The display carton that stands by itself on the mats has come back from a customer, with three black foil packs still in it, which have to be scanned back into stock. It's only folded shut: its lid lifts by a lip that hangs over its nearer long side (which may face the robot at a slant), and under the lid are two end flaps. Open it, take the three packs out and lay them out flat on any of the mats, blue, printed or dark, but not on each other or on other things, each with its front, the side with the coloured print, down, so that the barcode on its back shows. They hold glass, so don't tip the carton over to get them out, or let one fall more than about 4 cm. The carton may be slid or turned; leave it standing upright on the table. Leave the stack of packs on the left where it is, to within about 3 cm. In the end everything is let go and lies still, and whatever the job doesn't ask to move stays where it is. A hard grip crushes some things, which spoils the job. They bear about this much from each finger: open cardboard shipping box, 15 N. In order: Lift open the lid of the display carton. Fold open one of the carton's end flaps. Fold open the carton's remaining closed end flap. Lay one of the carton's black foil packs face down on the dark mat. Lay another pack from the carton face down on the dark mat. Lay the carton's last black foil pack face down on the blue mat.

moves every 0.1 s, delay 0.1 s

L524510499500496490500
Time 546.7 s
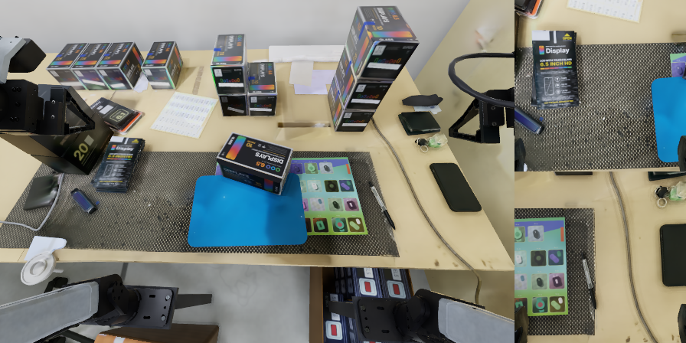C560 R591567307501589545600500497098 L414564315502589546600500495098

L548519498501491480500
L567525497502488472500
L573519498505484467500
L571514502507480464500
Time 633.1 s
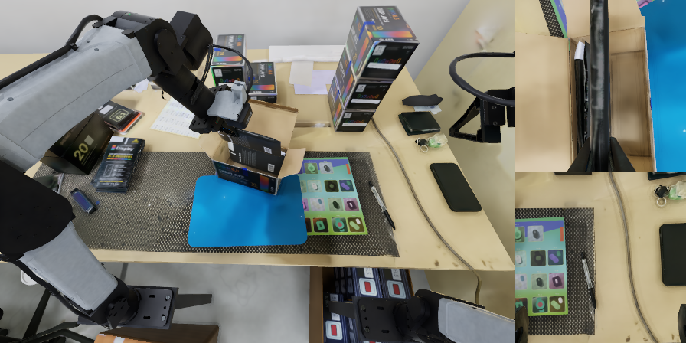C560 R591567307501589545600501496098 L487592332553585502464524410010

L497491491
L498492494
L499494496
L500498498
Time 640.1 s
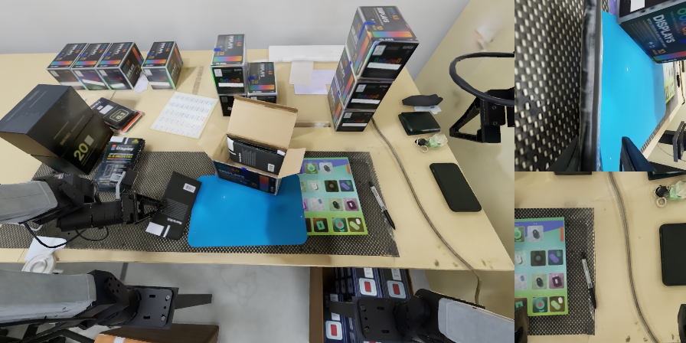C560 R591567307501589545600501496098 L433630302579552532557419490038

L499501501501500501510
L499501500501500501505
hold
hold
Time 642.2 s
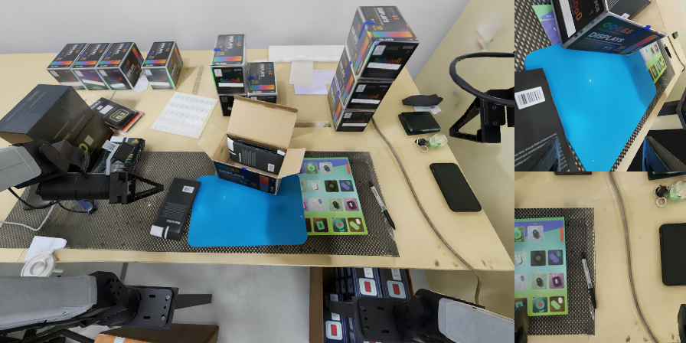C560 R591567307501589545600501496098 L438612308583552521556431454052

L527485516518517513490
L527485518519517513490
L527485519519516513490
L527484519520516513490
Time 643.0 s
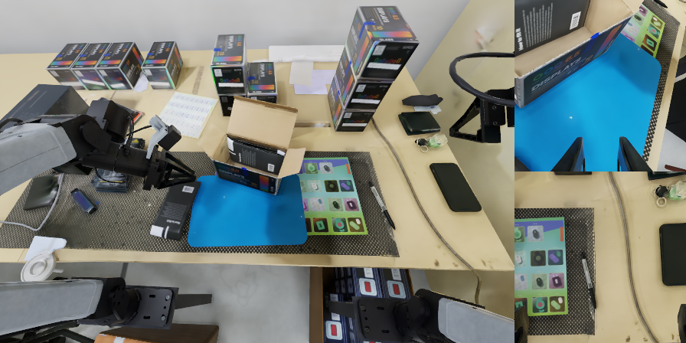C560 R591567307501589545600501496098 L460605313578562505538459417022

L529489524521516512500
L529493525521517512500
L529496527521517512500
L529496529522517512500
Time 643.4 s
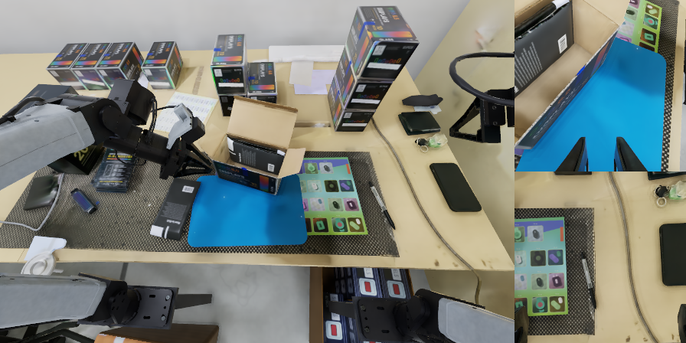C560 R591567307501589545600501496098 L470602316574567501523476406019

L529498530523517512500
L528500531523517512500
L526502533523518511500
L526504535523518511500
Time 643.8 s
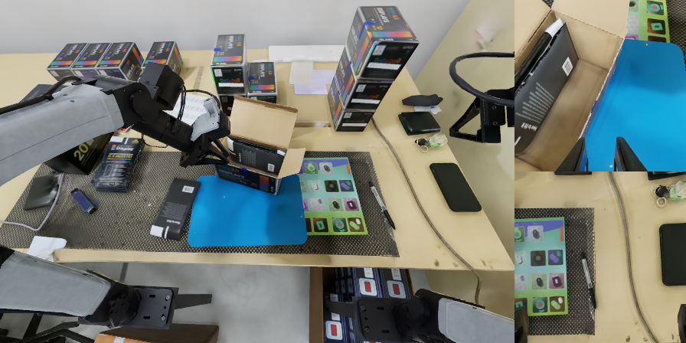C560 R591567307501589545600501496098 L480602322568573499506494400019

L525506534522518511500
L526507531522518512500
L525508530521519512500
L524509529521519512500
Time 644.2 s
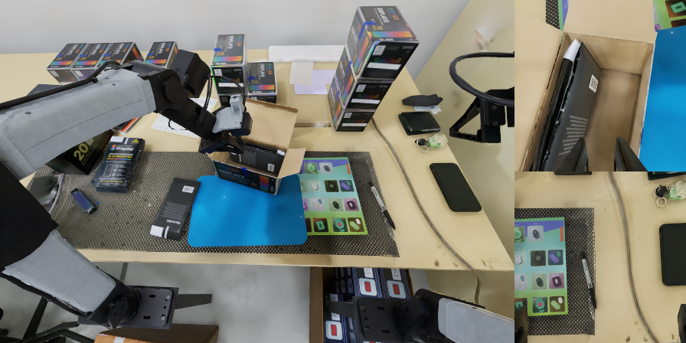C560 R591567307501589545600501496098 L490604331563578501486512402019

L515507521515513510500
L510512515512510509500
L508514512509507508500
L510515513509506508500
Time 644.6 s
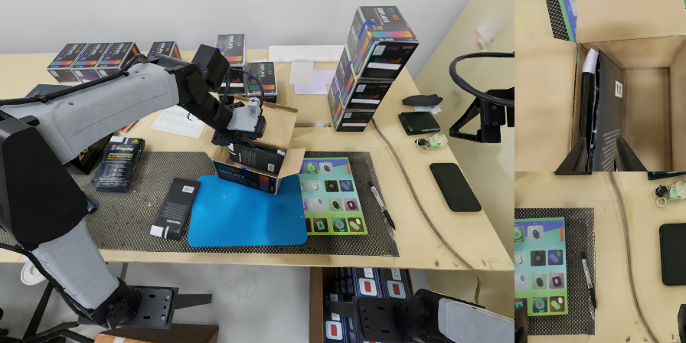C560 R591567307501589545600501496098 L495607337559581503471524407019

L508516512507504506500
L506513510506502505500
L504510510506501503500
L504510510506500503500
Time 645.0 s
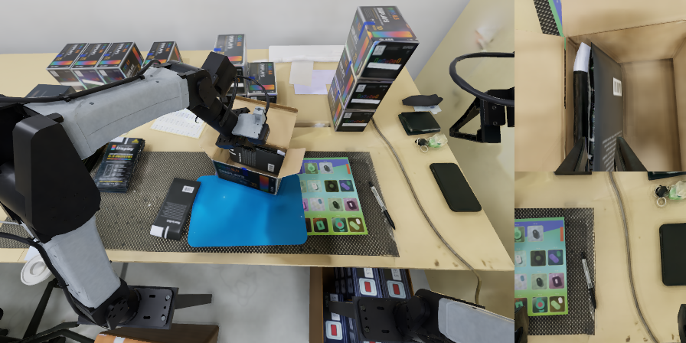C560 R591567307501589545600501496098 L497612337556583501466525409019

L503513509505500503500
L502516507504500504500
L502518506503500504500
L502517506503500504500
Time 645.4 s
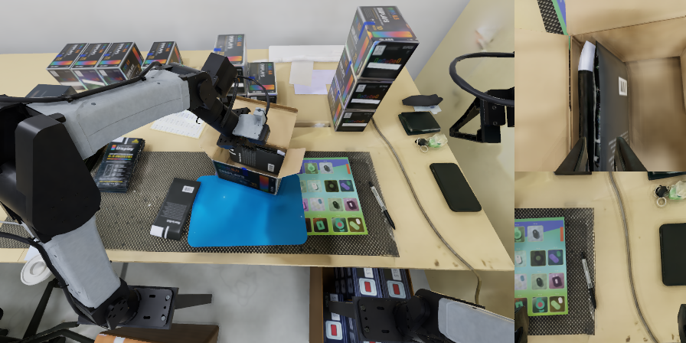C560 R591567307501589545600501496098 L497613338557582503466527410019

L502514505503499504500
L502511505503499504500
L502509505503499503500
L502508505503499503500
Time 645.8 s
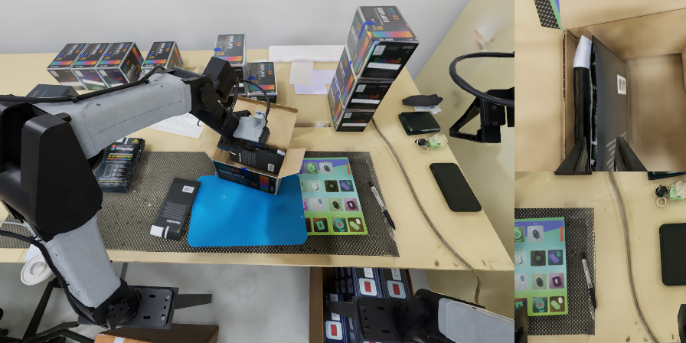C560 R591567307501589545600501496098 L497614338556582503466527410019

L502508505503499503500
L502507504502499503500
L501506503
L500504502
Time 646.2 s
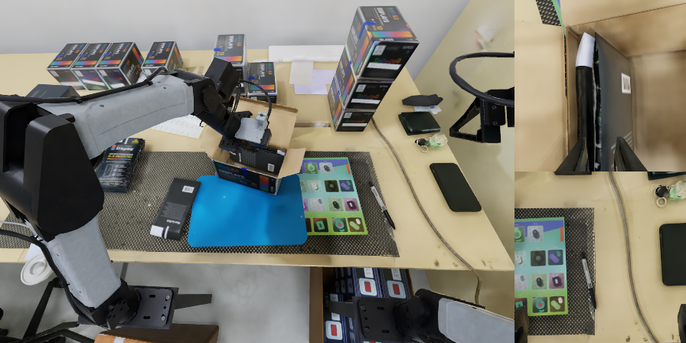C560 R591567307501589545600501496098 L498616339555583505465528411019

L499501502
hold
hold
hold
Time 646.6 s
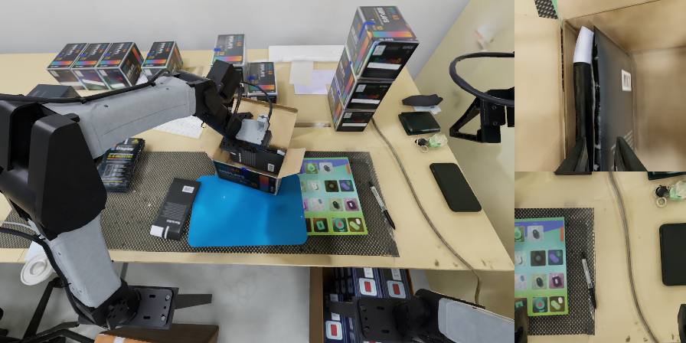C560 R591567307501589545600501496098 L497617339554584505465528411019

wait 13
L500501499
L500503498
L500506498
L499509498
L499510497
L498510496
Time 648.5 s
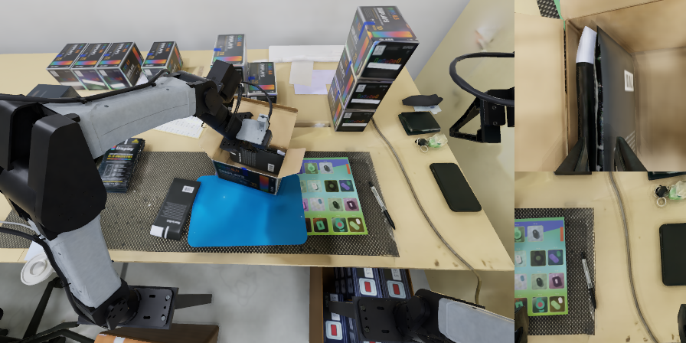C560 R591567307501589545600501496098 L498617339554584506465529411019

L499507497
L499506497
L499506497
L499506497
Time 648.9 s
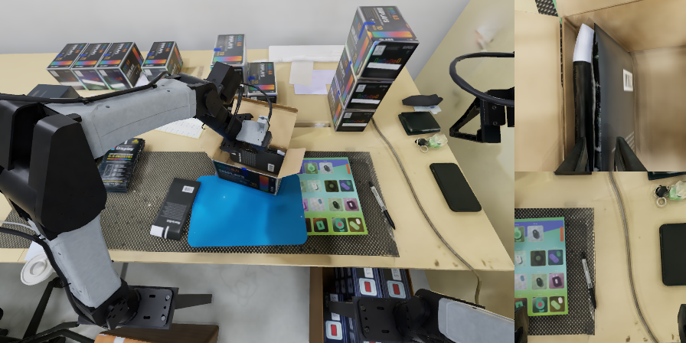C560 R591567307501589545600501496098 L498618339554584506465529411019

L499505497
L498504496
L498504495
L497504494
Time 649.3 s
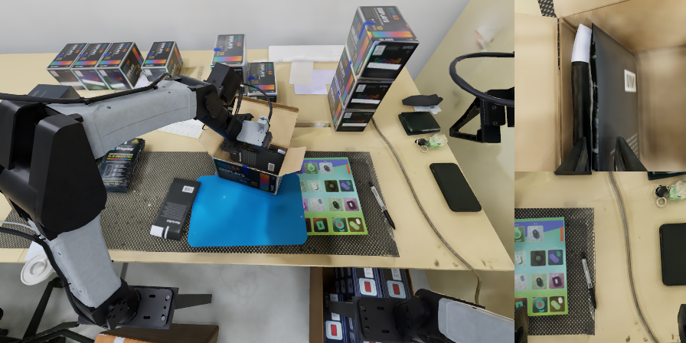C560 R591567307501589545600501496098 L498618340555583507466531411019

L497503495
L497503495
L494502496
L492501496
L490501496
L489502496
L486502496
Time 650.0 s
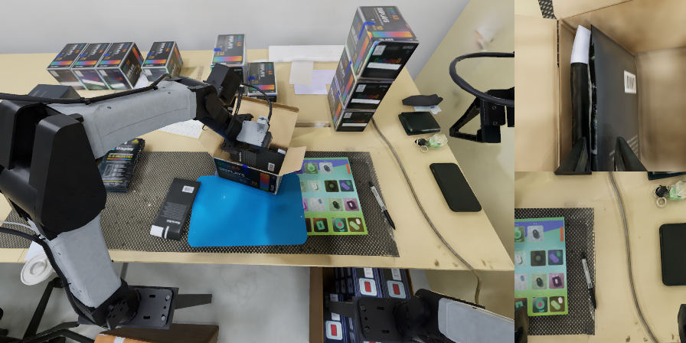C560 R591567307501589545600501496098 L498619340556582507466530411019

L484503497499501503500
L482505498500500504500
L481506499500500504500
L481506499500499505500
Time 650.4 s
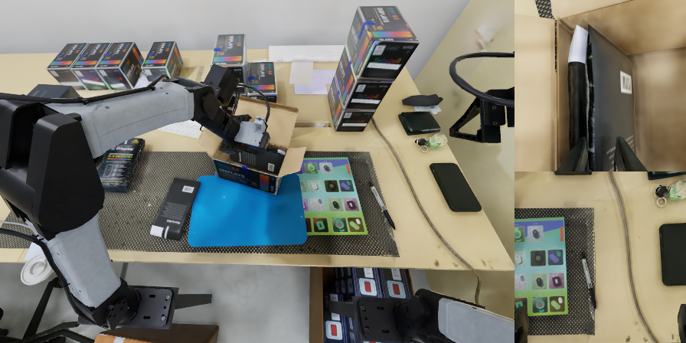C560 R591567307501589545600501496098 L497619339558581505465530411019

L481507501500499505500
L481509502501499506500
L481509502501499506500
L481509502501498507500
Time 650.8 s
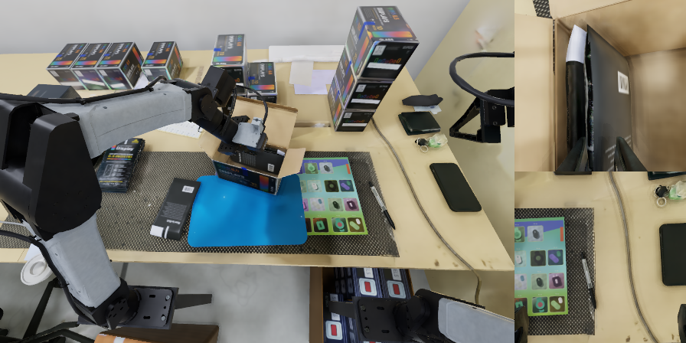C560 R591567307501589545600501496098 L497619338560580504465530411019

L482508502500498507500
L482508502500497507500
L482508502500497507500
L482508502500497507500
L482508502500498507500
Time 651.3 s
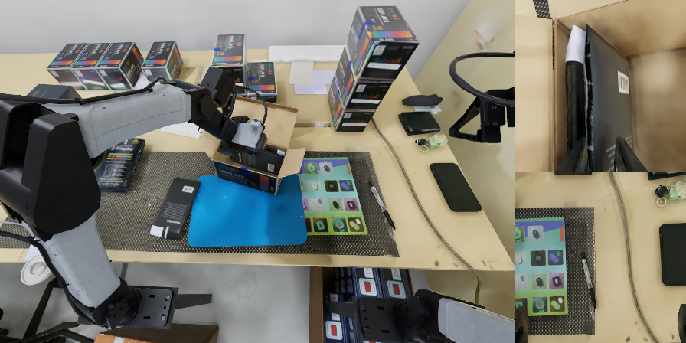C560 R591567307501589545600501496098 L497619338560580504465531412019

L482508502500498508500
L485504500500498508500
L487499498500497507500
L487499497499497507500
L486499496500497507500
L487497497500498505500
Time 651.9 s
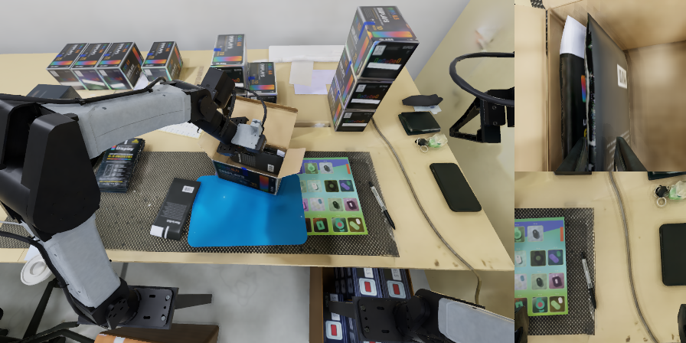C560 R591567307501589545600501496098 L495620338557582504465529411019

L492492500
L494487504
L495487504503500500500
L495489504503500499500
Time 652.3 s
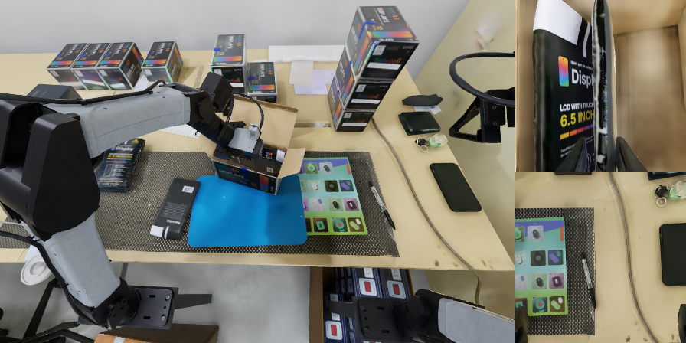C560 R591567307501589545600501496098 L492623337554584503465526410019

L496491504503501499500
L496493504504501499500
L497493506504502499500
L499492506505502498500
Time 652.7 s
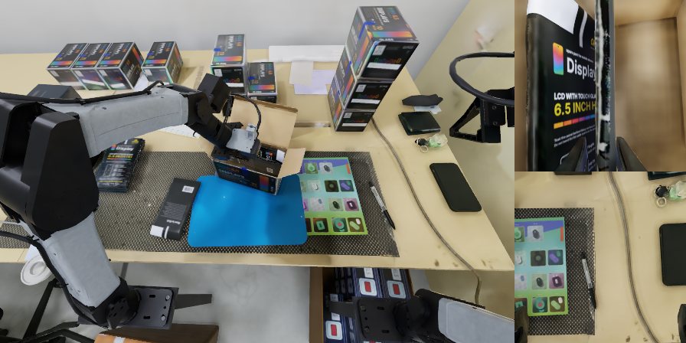C560 R591567307501589545600501496098 L490624337553585503466524409019

L501489507505502498500
L502489506505502498500
L503488506505502498500
L503488506505501498500
L503488506505501498500
L503488506505501498500
L503489505504501498500
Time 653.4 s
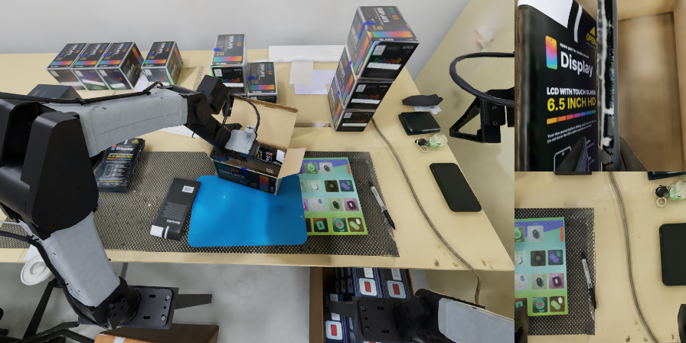C560 R591567307501589545600501496098 L490625337553585502465524409019

L502489505504501498500
L502489505504501498500
L502490505503500498500
L502491505503500498500
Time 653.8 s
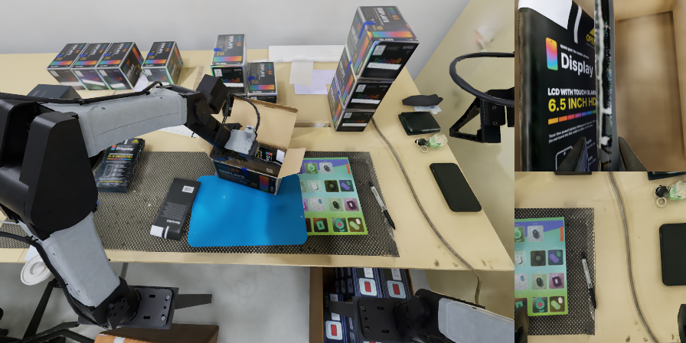C560 R591567307501589545600501496098 L490624337553585503464525410019

L502494504
L502496504
L502497503
L502497502
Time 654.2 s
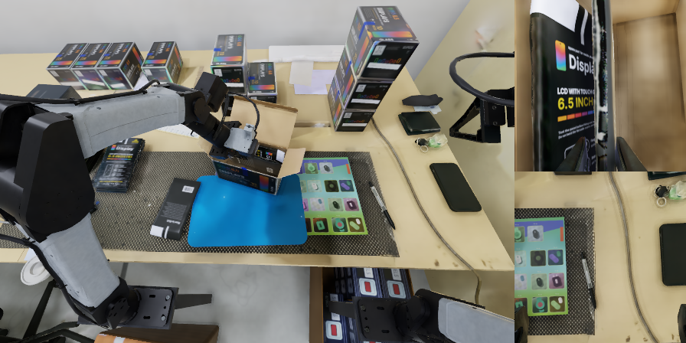C560 R591567307501589545600501496098 L490623338554584504464527411019

L502498502
hold
hold
hold
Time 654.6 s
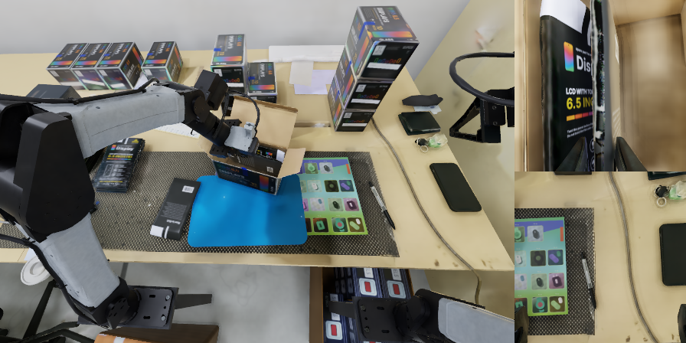C560 R591567307501589545600501496098 L490622339554584505465529411019

L500502498
L500501499
L500501499
L500501498
L500501498
L499503498
L498506497
L497506495
L496508492
L494508488
L493507485
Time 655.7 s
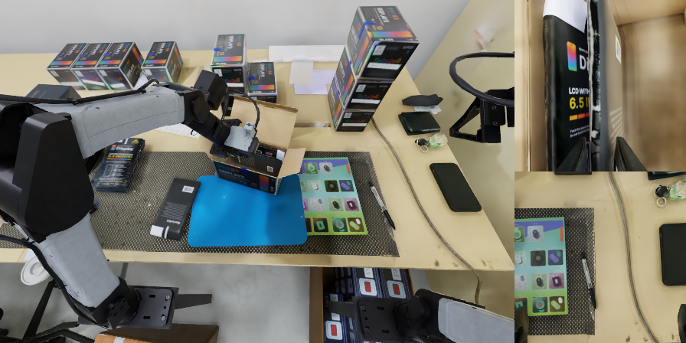C560 R591567307501589545600501496098 L490622339555584506465530411019

L495505488
L496505491
L497506494
L497507493
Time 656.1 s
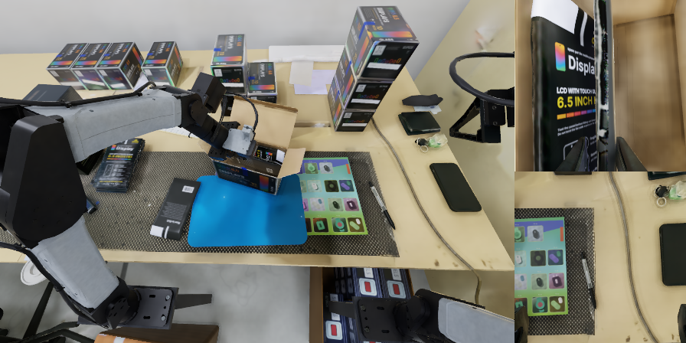C560 R591567307501589545600501496098 L489622337555583507465530411019

L497507493
L497507493
L497506494
L498503497
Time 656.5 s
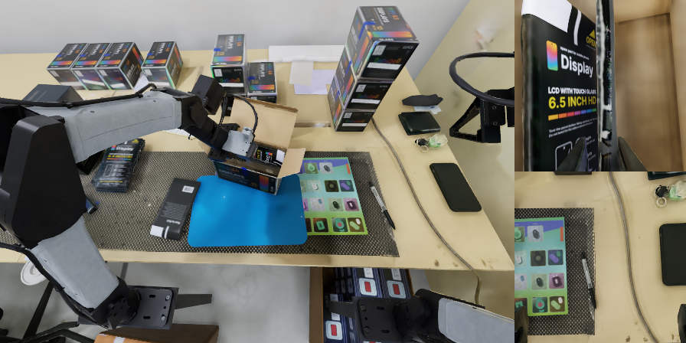C560 R591567307501589545600501496098 L489623336554584505465529411019

hold
hold
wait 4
L500500500500500500495
L500500500500500500495
